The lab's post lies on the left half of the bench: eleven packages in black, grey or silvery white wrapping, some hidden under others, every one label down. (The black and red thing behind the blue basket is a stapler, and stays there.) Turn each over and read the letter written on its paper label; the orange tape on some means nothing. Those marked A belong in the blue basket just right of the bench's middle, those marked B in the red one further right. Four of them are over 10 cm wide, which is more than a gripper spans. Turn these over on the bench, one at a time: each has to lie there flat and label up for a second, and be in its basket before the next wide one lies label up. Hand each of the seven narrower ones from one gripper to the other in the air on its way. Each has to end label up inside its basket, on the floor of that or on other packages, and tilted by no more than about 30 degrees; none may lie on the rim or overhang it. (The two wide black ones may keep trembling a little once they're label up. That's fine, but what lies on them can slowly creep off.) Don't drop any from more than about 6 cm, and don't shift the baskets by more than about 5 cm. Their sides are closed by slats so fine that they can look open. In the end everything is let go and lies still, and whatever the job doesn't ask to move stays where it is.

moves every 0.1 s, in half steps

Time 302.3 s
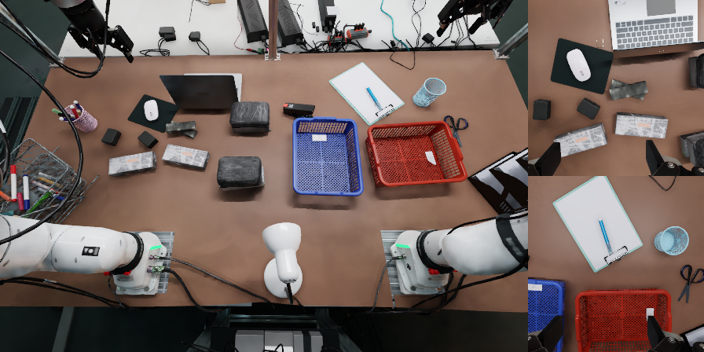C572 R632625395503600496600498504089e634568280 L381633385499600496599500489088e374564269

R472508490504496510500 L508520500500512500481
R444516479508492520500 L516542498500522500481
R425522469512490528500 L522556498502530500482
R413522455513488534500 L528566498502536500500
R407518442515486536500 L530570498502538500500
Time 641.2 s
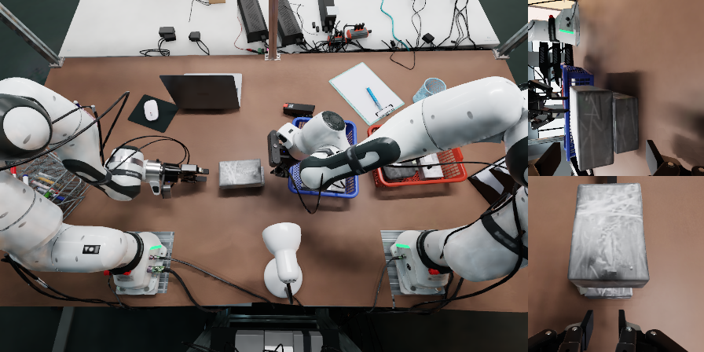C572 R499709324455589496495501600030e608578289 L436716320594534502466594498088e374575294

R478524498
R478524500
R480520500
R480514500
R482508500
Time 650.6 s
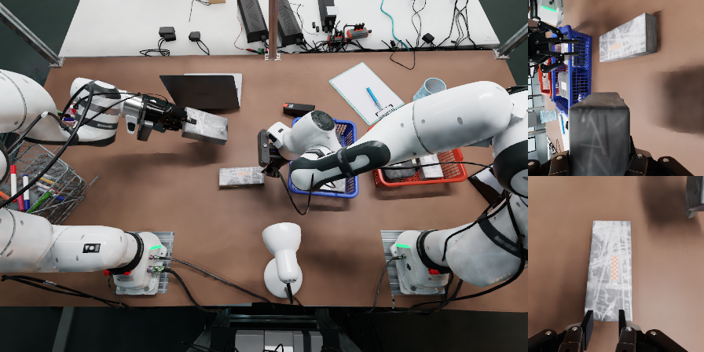C572 R490706324453588497495500600030e603579288 L425686361582558498442582500049e373566274

L498496496
L498496496
L498496496
L500496496
L500496496
L500496496
L500498496
L500500494
L500502494
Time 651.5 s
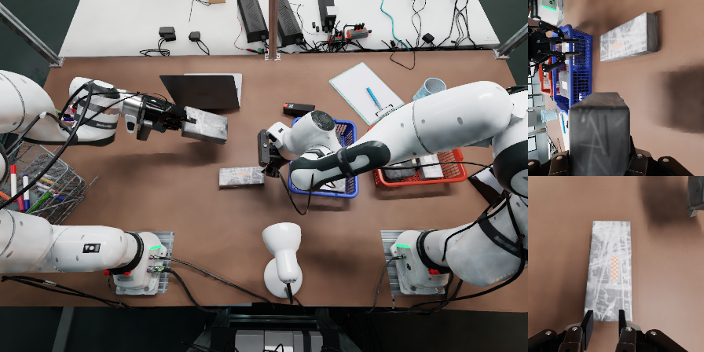C572 R490706324453588497495500600030e603579288 L425685361582558499442582500049e373565273

L500502494
hold
hold
hold
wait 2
R500498506 L524512502514510502490
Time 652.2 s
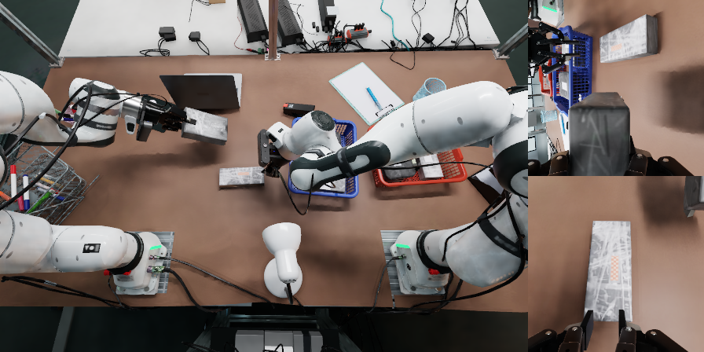C572 R490706324453588497495500600030e603579288 L425685361582558499442582500049e373565273

R502496512 L548524503528518506490
R502494518 L544524503564544505490
R500492522 L534520507594566504490
R498490524 L516514510612580498490
R498490526500500498500 L504510514616580496490
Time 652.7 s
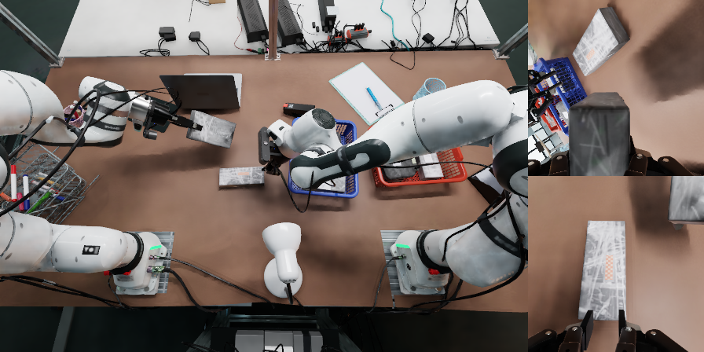C572 R491705326453588499496499600030e604579288 L431687359579561496450567555049e375565273

R498492520 L502510516588558495490
R500494518 L504508516590560493490
R500494518 L504508516600570494490
R500494518 L504508516616580494490
R500492522 L504506516618582494490
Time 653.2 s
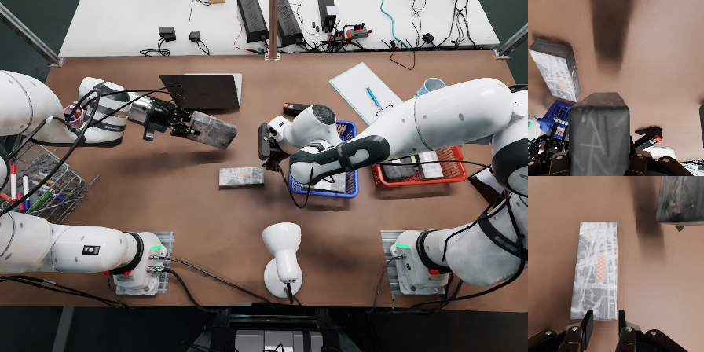C572 R491704330453588499497499600030e604579288 L430688359579562497491517598049e375565273

R498494516 L504506516588560493490
R500494518498498496500 L504506516590562493490
R500496520 L504506516598570494490
R500496522 L506506516614582492490
R500496524 L506504514620588492490
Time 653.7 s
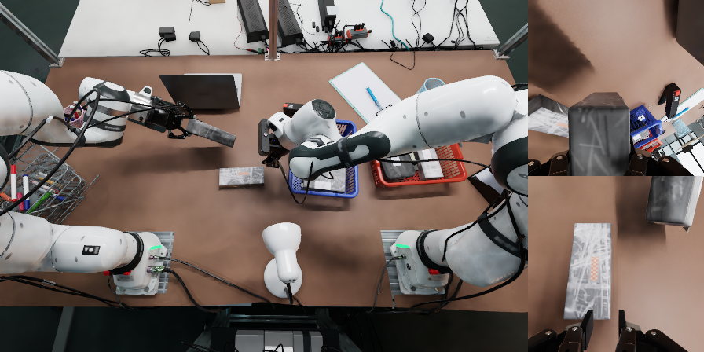C572 R491703333453588500498499600030e604580288 L430688359578562498538456581049e375565273

R500496524498498494500 L532514515598572496490
R500498524498498494500 L556524513576556499490
R500498526 L578532515560542505490
R498498526 L590540517552536507490
R498500526 L594546518550534507490
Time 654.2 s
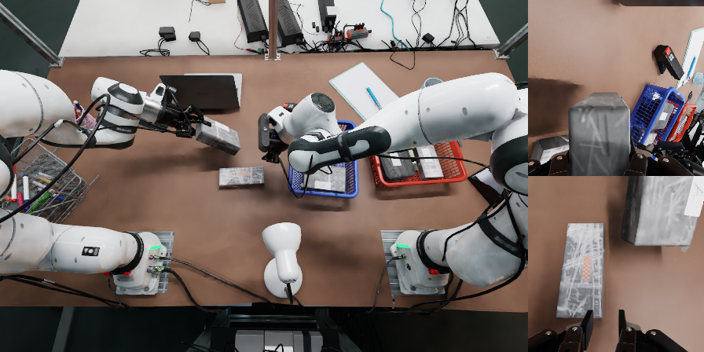C572 R491701337454589500498500600030e604580289 L440690358575566498562430536049e378565273

R498502526 L594548520548532507490
R498504526 L590548523544532507490
R498506524498498496500 L584544527540530507490
R498508522 L569538531532524503490
R498508522 L547542533522514500490
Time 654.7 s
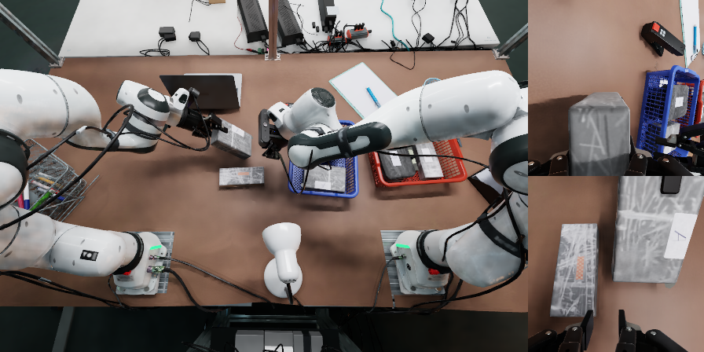C572 R491700340455589500499499600030e604580289 L453695357571571499571429506049e382567276

R496510520 L529548532512506496490
R496510520 L518550530508500496490
R496512518 L516546530506498496490
R496512522498498496500 L516542528504498496490
R496512526 L518536528504498496490
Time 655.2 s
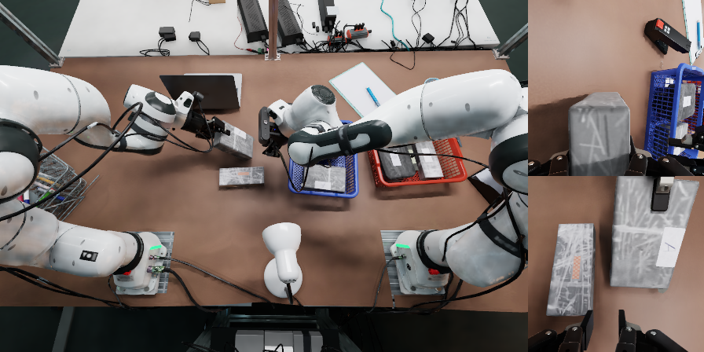C572 R492699342455589500499499600030e604580289 L454701357570571500571430503049e383569280

R496512524 L518530528504498494490
R494514522 L520530526504498494539
R494516522 L522532526504498496539
R494516522498498496500 L522532526504498496539
R494516520 L520530526506498496531
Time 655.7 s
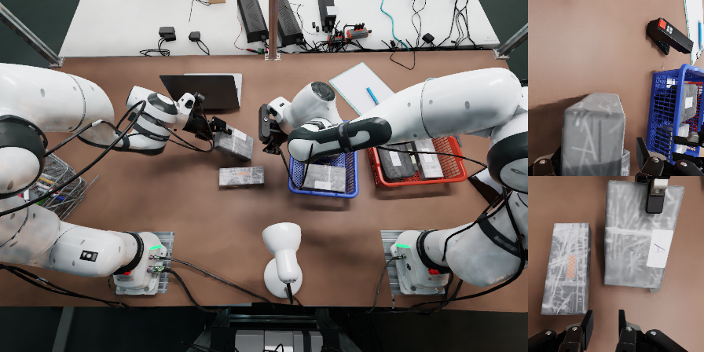C572 R492699344455590501499499600030e604580290 L454703358571571500571429503077e384570282

R494516516 L520528524506498496518
R492516512 L518526522
R492516510 L516524520
R492516510 L516524520
R492516510 L516524520
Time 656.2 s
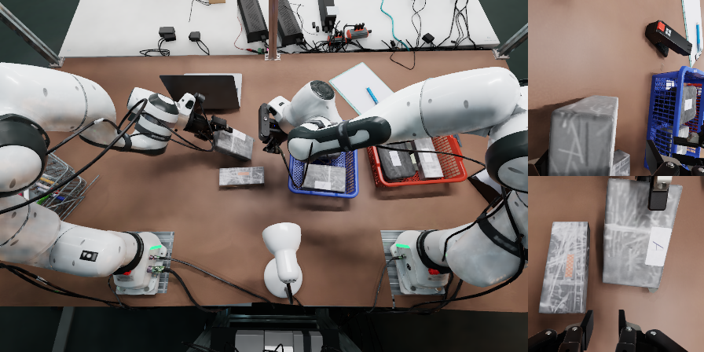C572 R492699345456590500498499600030e604581290 L455704359571570501570429502088e384570283

R492514510 L514522516
R494510508 L510520512
R496504504 L506512508
L500504504
R502496498 L498496502
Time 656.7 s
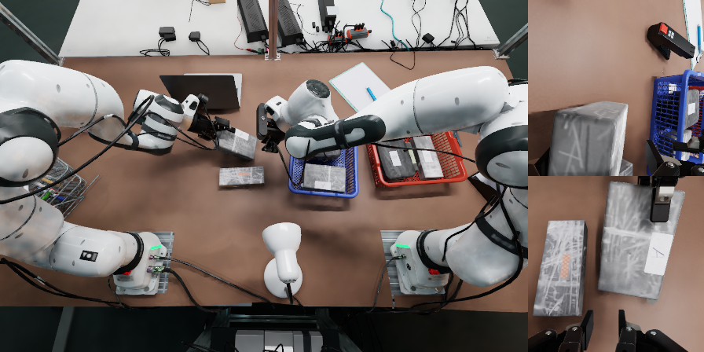C572 R491702346457590499498500600030e603583293 L457707361572570502570428502088e385573287

R504494498 L496492498
R504496496 L496492498
R504496496 L496492496
R504496496 L496492496
R504496496 L496492496
R504496496 L496492496
R504496496 L496492496
R504496496 L496494496
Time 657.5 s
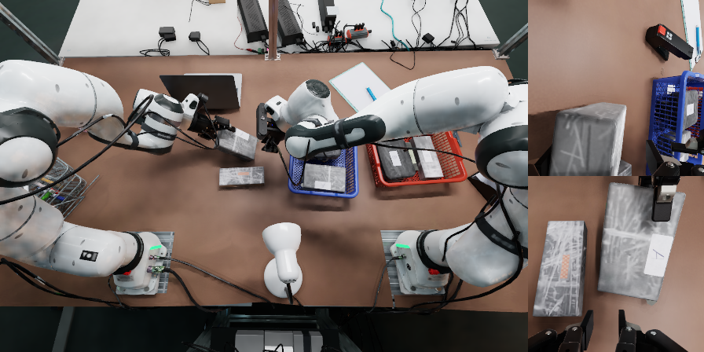C572 R491702346457590499499500600030e603583293 L457706362572569502569428501088e385572287

R504496496 L496498494
R506496496 L496500492
R506496498 L496502492
R506498498 L496502492
R506498498 L498500496
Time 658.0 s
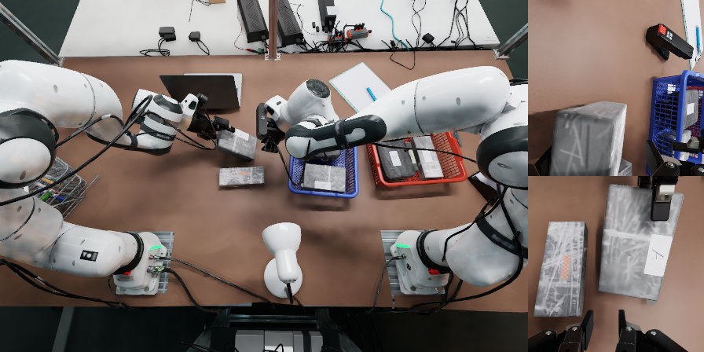C572 R491701346457590500499500600030e603583292 L457706361572570502570428501088e385572287

R506500498
hold
hold
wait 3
R498500508 L498496500
R500500514500502500500 L494492500
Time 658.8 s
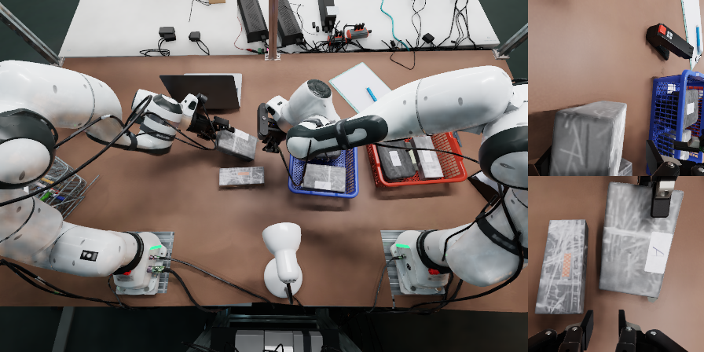C572 R492701346457590500499500600030e604582292 L456706361572570502570428501088e385572286

R500500520 L474512500498500504500
R500500524 L452534497498502508500
R498500528500502498500 L442554495498502512500
R496500530 L436568497500504514500
R493500532 L444574499500506516500
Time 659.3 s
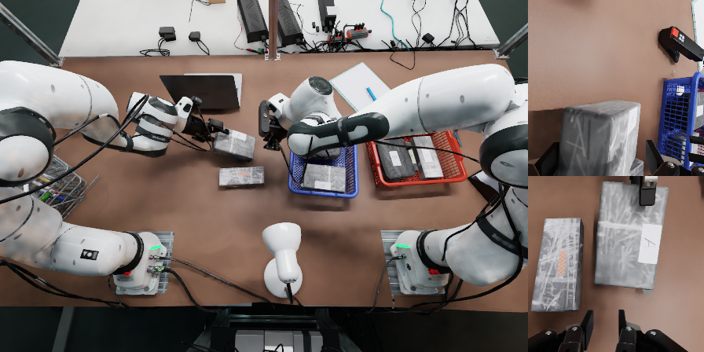C572 R493700348457591500500500600030e604582292 L449710360570572504572430504088e384572287

R493502534 L454580501500506518500
R493506536 L466574503500506516500
R493508536500500498500 L474568504500506516500
R491510536 L464544505500508512500
R489512536 L454522509500508510500
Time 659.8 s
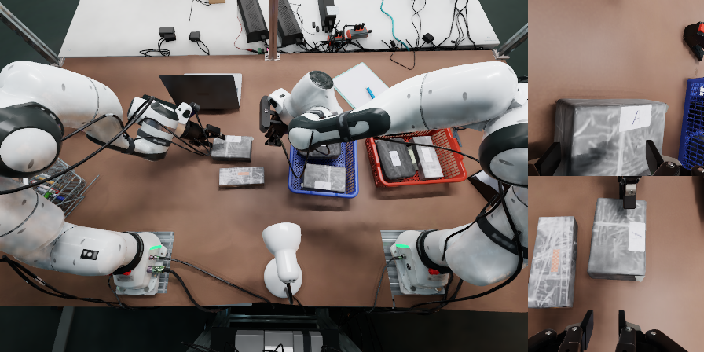C572 R494699352458591500500500600030e605582293 L444718359565576503576435504088e384574290

R487514538500502500500 L444496511502506508500
R487518538 L438474509500506506500
R485520538 L434450503500506504500
R485520538498500498500 L428434495
R483520534 L444448489
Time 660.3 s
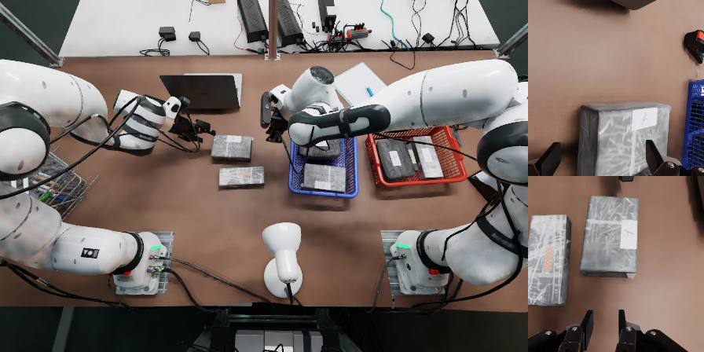C572 R496699355459591501501500600030e605583294 L433712363564577504577436501088e381572287

R481520534 L464468485522534504500
R481520536 L482488484546566505500
R465544531 L492502486566590507460
R450568527 L492510490576602507460
R442580521 L492510492580606507460
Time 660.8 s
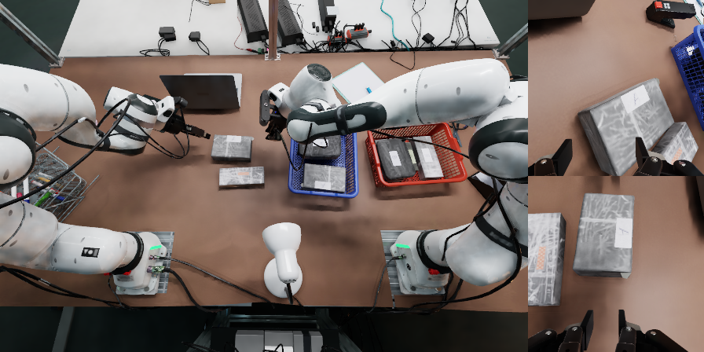C572 R494702358460592500501501600030e603586296 L431708361564577504567446449061e379569282

R436584519 L492510494582608507461
R438574519 L492508494582610507477
R444562521 L492508496584610507483
R452550521 L476526496562588519500
R458542521 L462538497538562527500
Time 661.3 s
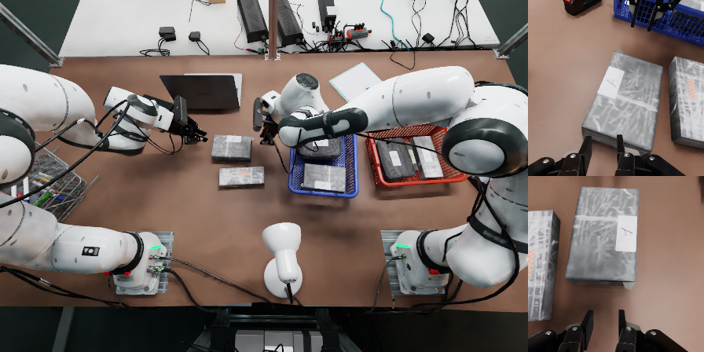C572 R489711358460592498501502600030e598593300 L429709361563578502520487403030e379569282

R464536521 L458544499522538530500
R468532519 L468548501514528526500
R470530520 L478550502510522524500
R472530518 L484552500506520522500
R472530518 L490552502506518518500
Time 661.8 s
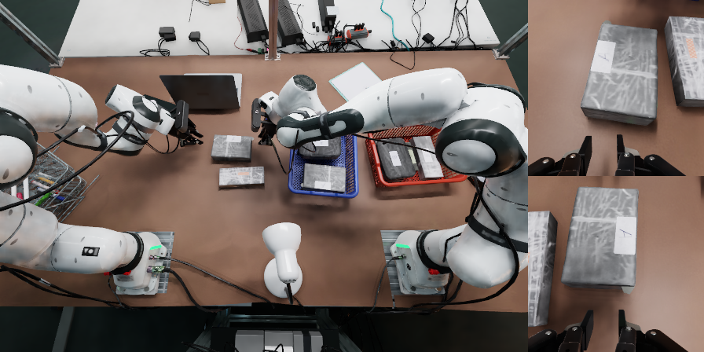C572 R487712358460592498501502600030e597595301 L424714360552585501507497400030e379569283

R472530518 L492548504504514516500
R472530518 L492546506504514516500
R472530518 L492544506504514516500
R472530518 L494544508504514516500
R474528518 L496538508502512514500
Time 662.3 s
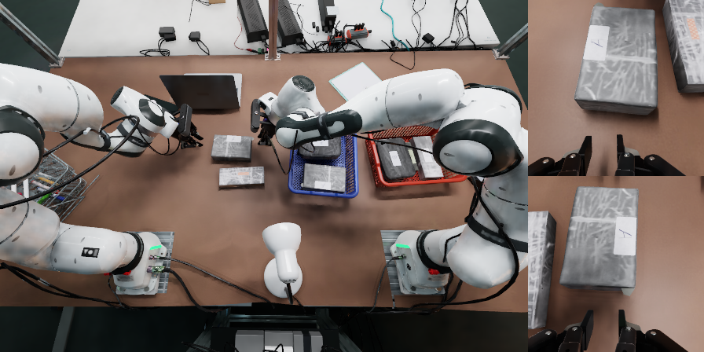C572 R486713358460592498501503600030e596595301 L423718360547588501502499400030e380571285

R476526518 L498532508502510510500
R476526516 L498526510500506508500
R476524516 L498524512500506508500
R478524514 L498522512500506508500
R484518510 L498522512500506506500
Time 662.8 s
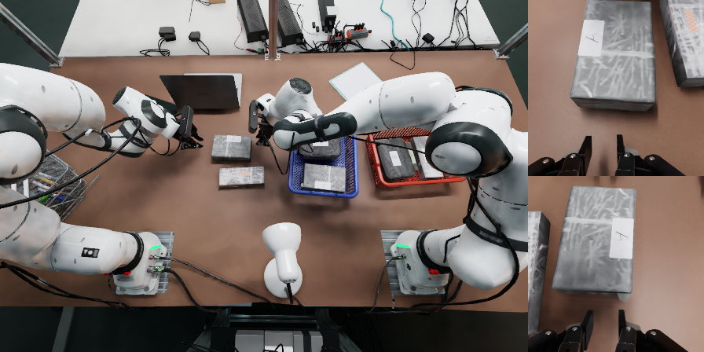C572 R484716359460592500501501600030e594598302 L422719359545589500499500400030e381571286

R490508508 L500520512
R498500504 L502516512
R502494502 L502510510
R506492498 L502504506
R506494496
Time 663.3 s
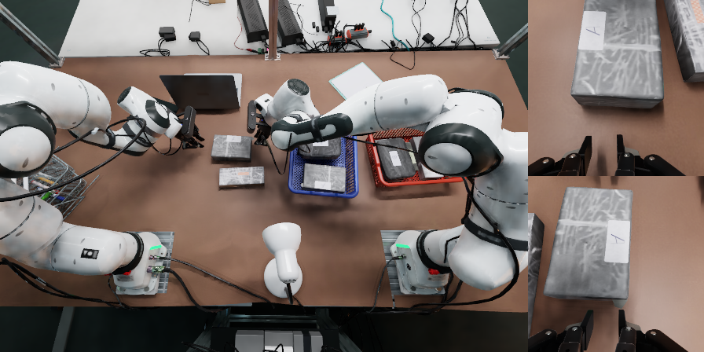C572 R483717361459591500501500600030e593600303 L423722361544590499498500400030e381573289

R508494496 L500494500
R508494496 L498494498
R508496496 L498494496
R508496496 L500494496
R508496496 L500494496
R508496496 L500494496
R508496496 L500494496
R508498494 L500494496
R508498494 L500494496
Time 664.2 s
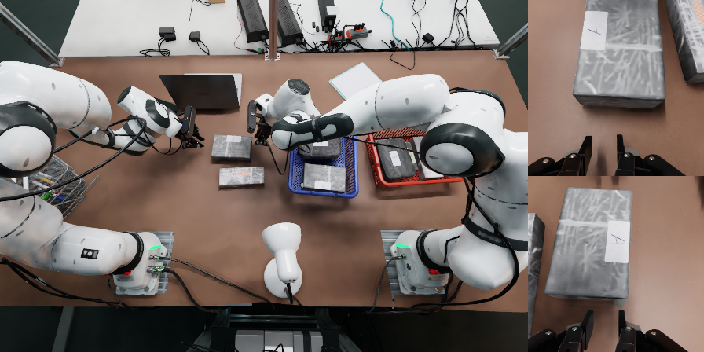C572 R483716361459591500501500600030e593599302 L423722361544590499498500400030e381573289

R506500496 L500494496
L500496496
L500498494
L498500492
L498500492
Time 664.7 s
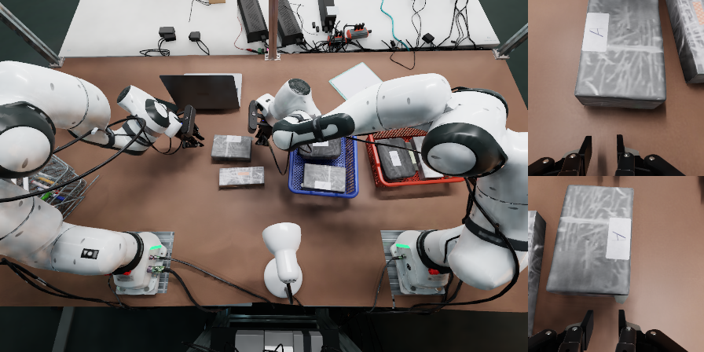C572 R484716360460592500501500600030e593599302 L423722361544590499499500400030e381573289

L500500494
L500500496
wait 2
R496500500
R496498500
R500518476500506502500 L508504496
R505534458500512502500 L514508494502504500500
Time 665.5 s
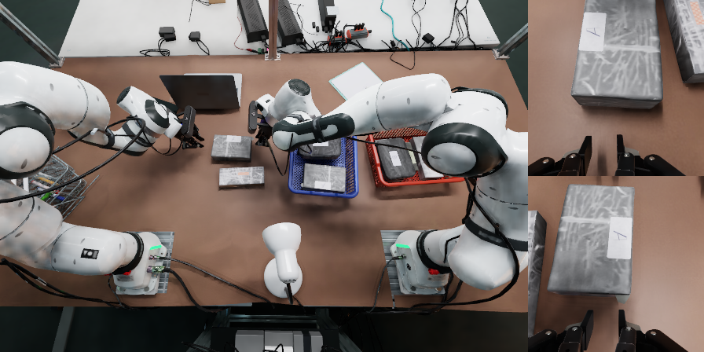C572 R484717359460592500502501600030e593599302 L423722360544590499498499400030e381573288

R507542450502514502500 L518510492
R503536460502510502500 L524514492502506500500
R496524478504506500500 L526518492502506502500
R486510498504504500500 L530522494502508502500
R476504510506504500500 L530526494502508502500
